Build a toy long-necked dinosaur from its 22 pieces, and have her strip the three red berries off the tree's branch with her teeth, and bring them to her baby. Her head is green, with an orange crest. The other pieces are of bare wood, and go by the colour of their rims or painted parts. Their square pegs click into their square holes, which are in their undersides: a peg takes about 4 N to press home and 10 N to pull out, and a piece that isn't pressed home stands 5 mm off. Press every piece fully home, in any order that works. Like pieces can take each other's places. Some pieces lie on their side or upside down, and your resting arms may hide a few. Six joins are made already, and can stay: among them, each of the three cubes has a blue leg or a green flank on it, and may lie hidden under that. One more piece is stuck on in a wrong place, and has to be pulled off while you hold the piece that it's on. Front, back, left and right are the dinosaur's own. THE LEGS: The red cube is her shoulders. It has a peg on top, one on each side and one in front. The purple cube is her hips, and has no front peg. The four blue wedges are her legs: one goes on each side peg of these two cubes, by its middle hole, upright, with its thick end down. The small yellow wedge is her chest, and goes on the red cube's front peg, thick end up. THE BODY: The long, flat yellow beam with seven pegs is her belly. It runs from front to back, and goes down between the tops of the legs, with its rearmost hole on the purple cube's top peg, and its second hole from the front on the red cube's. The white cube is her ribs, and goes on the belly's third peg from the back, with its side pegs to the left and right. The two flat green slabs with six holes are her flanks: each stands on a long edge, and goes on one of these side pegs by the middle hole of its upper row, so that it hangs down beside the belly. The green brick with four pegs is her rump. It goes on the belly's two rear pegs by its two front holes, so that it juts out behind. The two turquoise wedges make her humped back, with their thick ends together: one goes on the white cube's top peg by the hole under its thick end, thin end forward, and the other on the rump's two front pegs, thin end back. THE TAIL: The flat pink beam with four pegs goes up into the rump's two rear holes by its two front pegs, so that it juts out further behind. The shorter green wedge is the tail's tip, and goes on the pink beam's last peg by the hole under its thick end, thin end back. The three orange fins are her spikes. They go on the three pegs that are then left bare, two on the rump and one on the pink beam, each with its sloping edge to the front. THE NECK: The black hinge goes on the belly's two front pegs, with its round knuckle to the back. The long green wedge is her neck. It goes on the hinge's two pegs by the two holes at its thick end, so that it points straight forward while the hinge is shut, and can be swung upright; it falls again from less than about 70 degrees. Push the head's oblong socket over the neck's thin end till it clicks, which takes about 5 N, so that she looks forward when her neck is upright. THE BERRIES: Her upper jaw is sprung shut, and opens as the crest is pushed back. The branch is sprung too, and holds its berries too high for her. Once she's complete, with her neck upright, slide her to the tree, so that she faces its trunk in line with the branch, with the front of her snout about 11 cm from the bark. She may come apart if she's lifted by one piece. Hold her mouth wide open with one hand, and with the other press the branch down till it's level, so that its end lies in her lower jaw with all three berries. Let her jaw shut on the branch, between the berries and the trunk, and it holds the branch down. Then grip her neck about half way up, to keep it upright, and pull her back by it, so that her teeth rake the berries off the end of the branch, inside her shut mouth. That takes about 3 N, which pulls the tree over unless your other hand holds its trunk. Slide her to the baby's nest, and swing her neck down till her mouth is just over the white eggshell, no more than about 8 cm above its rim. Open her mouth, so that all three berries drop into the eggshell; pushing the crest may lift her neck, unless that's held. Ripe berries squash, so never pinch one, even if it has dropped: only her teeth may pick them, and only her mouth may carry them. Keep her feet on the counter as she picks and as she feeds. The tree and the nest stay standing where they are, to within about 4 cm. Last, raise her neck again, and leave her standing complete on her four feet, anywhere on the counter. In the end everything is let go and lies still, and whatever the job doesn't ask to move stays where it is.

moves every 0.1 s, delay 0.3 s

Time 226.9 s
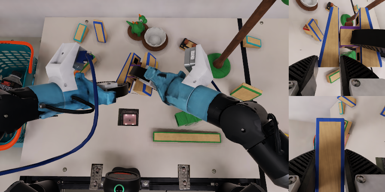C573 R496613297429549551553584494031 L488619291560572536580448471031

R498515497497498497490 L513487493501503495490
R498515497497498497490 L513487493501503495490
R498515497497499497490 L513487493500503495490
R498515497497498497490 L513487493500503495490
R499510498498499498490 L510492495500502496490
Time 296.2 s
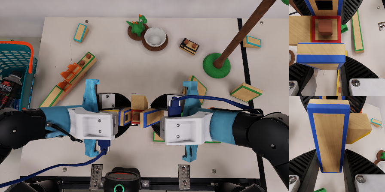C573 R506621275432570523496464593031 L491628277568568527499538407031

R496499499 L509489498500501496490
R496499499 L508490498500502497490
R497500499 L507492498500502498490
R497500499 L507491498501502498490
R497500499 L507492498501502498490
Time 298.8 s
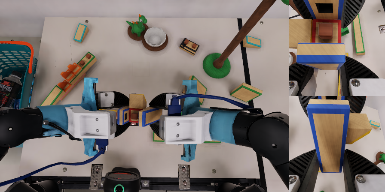C573 R504620275431568524497465594031 L491627277570566527500538408032

R502502499 L498502500
R502502499 L499502500
R502502500
R502502500
R502502500
R502502499
R502502499 L500501500500500501519
R502502500 L501500499500500500519
R502502500 L494494497500500500516
R503502499 L488485496
R503502499 L481476494
R503502500 L477469493
R511494499499505499490 L483474502499498502508
R520486499498510500490 L490483509496497505508
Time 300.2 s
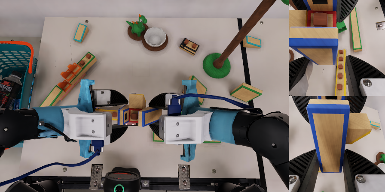C573 R504620275430568523497465594031 L486627275569568525499536407049

R527485498497514501490 L495505513493496507505
R530489496496516501490 L497524514490496508500
R526496496496514500490 L498529511491496508500
R526502496496514499490 L501532509491497508500
R528507496495514499490 L504536508492497507500
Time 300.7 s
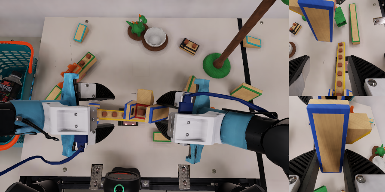C573 R510614276432566532511466594031 L480625277562575523499530405057

R527508496495513500490 L505535509493497506500
R527508496495514500490 L506536510493497507500
R526507495495514500490 L507535511494497507500
R525506495496513500490 L508532510495497506500
R519507496496509499490 L507522509497497503500
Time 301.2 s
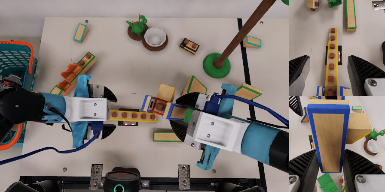C573 R519613275437565542529470591031 L479641278552585512498516401057

R512507497497505498490 L507517508498497502500
R507508497498502498490 L508515508498498502500
R506507497498501498490 L508515507498498502500
R505507497 L508513507499498502500
R504506497 L507509507500498501500
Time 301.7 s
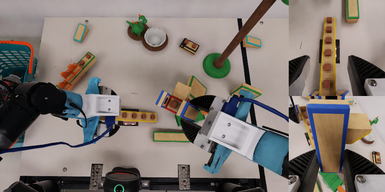C573 R524612275441565547540474588031 L480652279545589506498508400057

R503506497 L507508506500498501500
R503506497 L506507506
R504506497 L506507506500498501500
R503506497 L506507506500498501500
R503506497 L507505506
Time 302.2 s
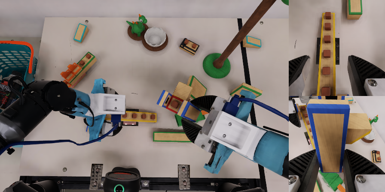C573 R525613275441566547540474588031 L481657279542591503499504400057

R503506497 L506502506
R503506497 L506500506
R503506497 L506499506
R503506497 L505499505
R503506497 L505499505
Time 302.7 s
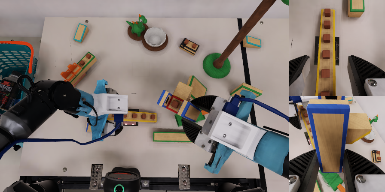C573 R525613275441566547541474588031 L481660279540591503499503400057

R503506497 L505498505
R503506497 L506498505
R503505497 L505498505
R503504498 L505498505
R503504498 L505498506
R503504498 L505498506
R503504498 L505498505
R503504498 L505498506
R503504498 L505498505
R503504498 L505498506
R503504499 L505498505
R502503499 L505498505
R501502500 L505498506
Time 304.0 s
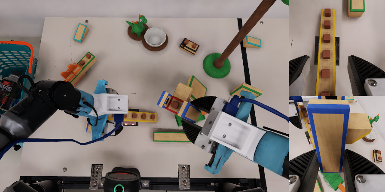C573 R525613274441566546540475588031 L481660279540591503499503400057

L505498506
L505498506
L505498506
L505498505
L505498505
L504498504
L504498503
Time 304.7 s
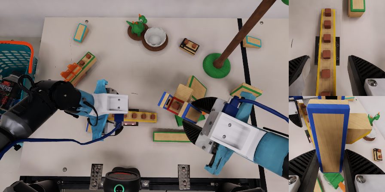C573 R526614274442567546540475588031 L481660280540591503499503400057

L504497503
L504497503
L503497503
L503497503
L503497503
L503498503
L503497503
L503498503
L507505503
L511512503
L512515503
L510515501
L507510500
